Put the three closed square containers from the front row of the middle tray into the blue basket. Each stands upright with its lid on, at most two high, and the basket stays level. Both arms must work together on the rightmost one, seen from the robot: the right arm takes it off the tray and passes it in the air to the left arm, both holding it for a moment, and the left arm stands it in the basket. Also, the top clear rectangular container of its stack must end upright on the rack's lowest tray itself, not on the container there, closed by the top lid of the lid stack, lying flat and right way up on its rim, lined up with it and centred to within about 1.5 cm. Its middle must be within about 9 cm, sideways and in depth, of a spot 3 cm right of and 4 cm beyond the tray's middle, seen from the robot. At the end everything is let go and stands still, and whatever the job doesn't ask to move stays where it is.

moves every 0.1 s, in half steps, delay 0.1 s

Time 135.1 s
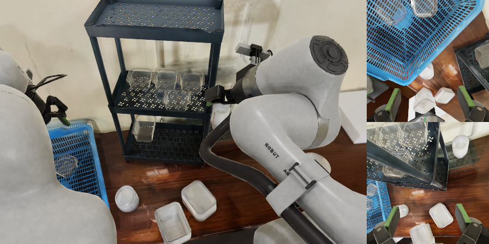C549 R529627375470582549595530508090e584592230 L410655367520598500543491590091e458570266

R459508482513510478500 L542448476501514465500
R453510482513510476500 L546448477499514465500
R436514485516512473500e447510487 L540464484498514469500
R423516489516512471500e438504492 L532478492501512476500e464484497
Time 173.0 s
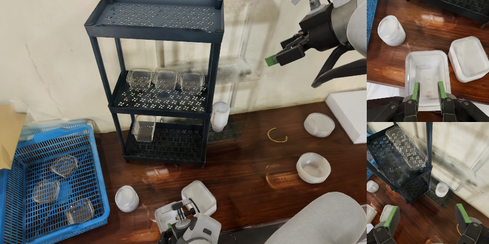C549 R562603400444571543561500579090e610582255 L496699319475576560592499540034e441617191

L503534496
L503534495
L504532493
L504532493
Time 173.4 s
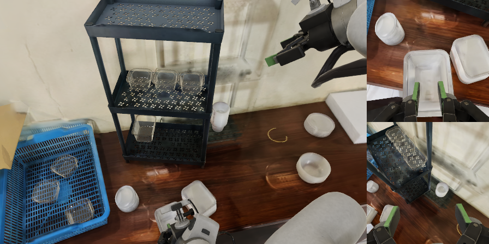C549 R562603400444571543561500579090e610582255 L496703320475576560592499540034e444617192

L504526493
L505524493
L505526493
L507528493
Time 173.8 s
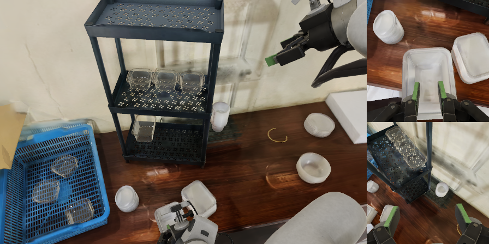C549 R562603400444571543561500579090e610582255 L496706321475576560592500540034e445617192

L507528493e517498506
L507522493e513498505
L510516492
L511510494496500499540
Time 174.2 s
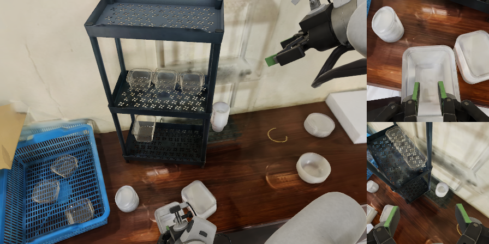C549 R562603400444571543561500579090e610582255 L495708321475576559592500540034e446618192

L511508494496500499540
L511508494496500499540
L511508494496500499540
L511508494498500500538
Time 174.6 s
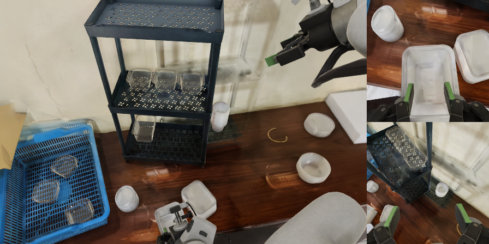C549 R562603400444571543561500579090e610582255 L495708321475577559592500540053e446618192

L507508493498500500538
L505508493498500500538
L505508493498500500538
L504506493498500500538
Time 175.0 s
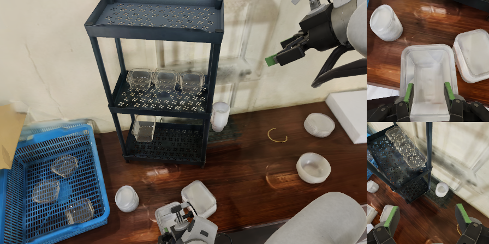C549 R562603400444571543561500579090e610582255 L496709321475577559592499540053e447618192

L504506493498500500538
L504506493498500500538
L504506493498500500538
L504506493498500500538
L504506493498500500538
L504506493498500500538
L503506495498500500538
L501506494498500500538
L501506494498500500538
L501506494498500500538
L501506494498500500538
L501506494498500500538
L501506494498500500538
L501506494498500500538
L501506494498500500538
L501492494498500500538
L501480494498500500538
L501466494498500500538
L499454494498500500538
L493434495500500502538
L488418498499500504538
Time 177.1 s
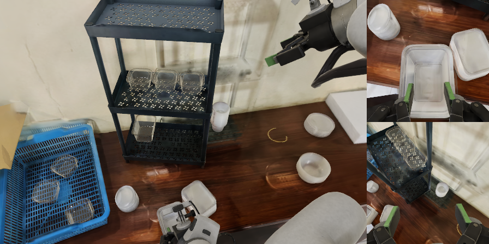C549 R562603400444571543561500579090e610582255 L498706320477578558592498539053e446617193

L484408499501500504538
L480402500503500505538
L472408517505506507538
L465412534509510508538
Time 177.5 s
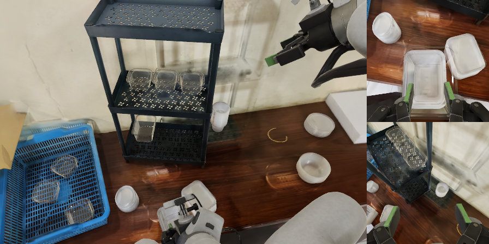C549 R562603400444571543561500579090e610582255 L500696320478579557592498538053e443614193

L455426560510512510538
L451436582512512511538
L452444594514512511538e533510507
L457454604513510509538e554502517
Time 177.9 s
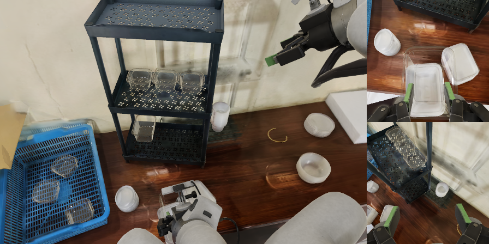C549 R562603400444571543561500579090e610582255 L498689325480578559594500533053e442612193

L460462606511510508538
L466470597509510506538
L471482594505510503538
L476492591502512502538
